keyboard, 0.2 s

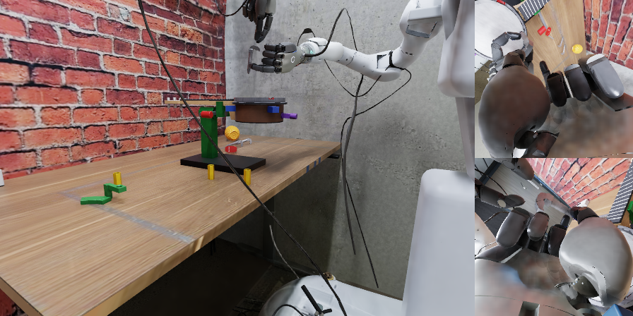R 45 -102 922, -99 -10 11, 11 1 99, 6, tips -57 -155 224, -57 -169 224, -30 -140 134, -6 -137 139, 10 -146 127. L 62 -188 919, -37 93 8, 18 -2 98, 33, tips -60 149 218, -59 192 219, -28 153 120, -7 157 116, 12 161 110. Camera 242, 0 22 98, 100 0 0

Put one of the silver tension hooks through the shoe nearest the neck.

R> x6 L> a5 f13 s1 i1 e2 z2
